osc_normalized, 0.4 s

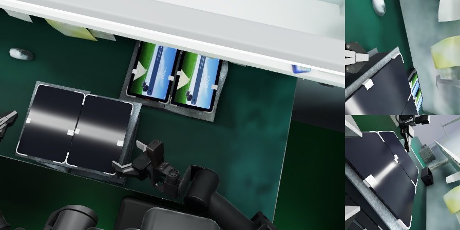R 263 227 167, 29 89 -34, 79 -43 -45, 107. L 289 621 161, 81 -39 -43, -44 -90 -1, 0. Camera 137 24 1300, 24 6 -97, 25 -97 0

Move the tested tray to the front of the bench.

[0.326, -0.339, 0.004, -0.021, 0.018, -0.031, -1.00, 0.398, -0.083, 0.229, 0.197, 0.075, -0.156, 1.00]
